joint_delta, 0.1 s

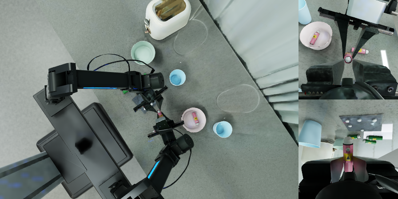R joints 3 106 43 7 -56 -61, 342 -93 126, 25 84 -48, -97 22 -13, 17. L joints -30 116 77 -25 37 -128, 343 -64 153, -2 -69 -72, -100 1 2, 16. Camera 304 -56 1131, 4 5 -100, 82 -58 0

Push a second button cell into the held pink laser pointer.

R498499498499513502483 L508490485522519495499
